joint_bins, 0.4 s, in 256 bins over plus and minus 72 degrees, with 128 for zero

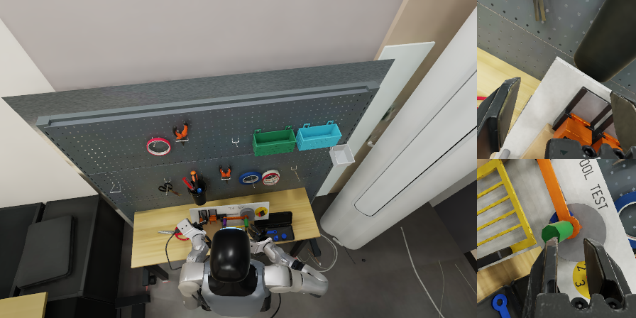R joints -5 -55 46 -33 -12 14 -9, 242 -61 212, 75 58 -31, 58 -34 74, 20. L joints 9 6 -1 -50 -33 40 43, 272 199 242, 88 33 -34, 42 -87 25, 75. Camera -149 -17 1328, 57 2 -82, 4 -100 0

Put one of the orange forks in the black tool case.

100 166 164 136 84 163 148 61 114 136 176 157 82 156 146 232
